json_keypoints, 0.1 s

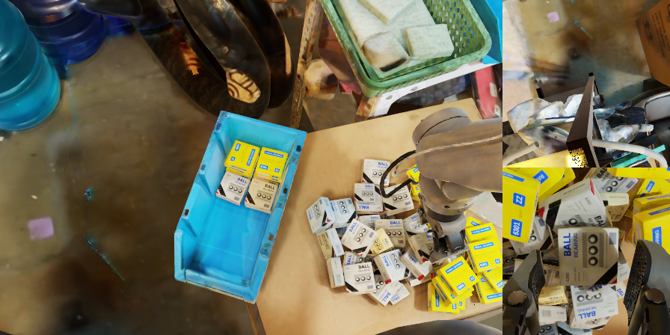R 328 -321 86, -24 -11 -97, -97 -5 24, 61. L 461 341 474, 54 -14 -83, -29 -96 -3, 121. Camera 186 27 1016, 34 -9 -94, -26 -96 0
{"right": {"points": [357.0, -308.5, 202.0, 367.9, -319.3, 76.2, 289.0, -323.6, 96.1]}, "left": {"points": [396.4, 357.2, 573.8, 440.7, 273.3, 472.1, 481.6, 407.8, 476.2]}}

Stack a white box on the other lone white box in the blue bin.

{"right": {"points": [355.5, -305.7, 193.0, 366.6, -316.4, 67.1, 287.4, -321.1, 87.2]}}
